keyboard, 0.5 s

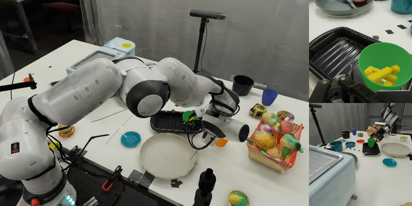R 176 827 858, -47 49 74, 85 2 52, 87. Camera 891, 0 64 76, 100 0 0

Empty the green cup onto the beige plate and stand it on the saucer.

-
